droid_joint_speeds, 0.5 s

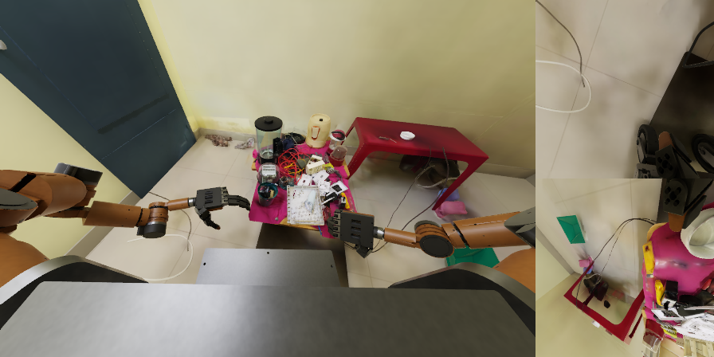R joints 101 -33 17 99 -101 -25 -87, 423 -393 61, 44 -51 -74, -78 -63 -3, 78, tips -95 -67 155, -123 -149 154, -99 -168 149, -37 -90 42, -19 -109 34. L joints -113 -49 -14 76 143 -43 -13, 467 227 59, -31 -14 -94, 77 -61 -16, 148, tips -95 49 166, -180 205 118, -156 228 114, -37 90 39, -18 109 34. Torso joints 117. Base. Camera 97 -2 792, 67 1 -74, 2 -100 0

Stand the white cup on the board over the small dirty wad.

[-0.01, -0.08, 0.00, -0.13, -0.10, -0.01, 0.07, 0.57, -0.001, -0.004, -0.003, 0.015, 0.018, 0.001, 0.015, 0.018, 0.003, 0.000, 0.000, 0.000, 0.000, 0.000, 0.000, 0.00, 0.00, 0.00, 0.00, 0.00, 0.00, 0.00, 0.02, 0.000, 0.000, 0.000, 0.000, 0.000, 0.000, 0.000, 0.000, 0.000, 0.000, 0.000, 0.000, 0.000, 0.000, 0.000, 0.000, 0.000, 0.000, 0.000]
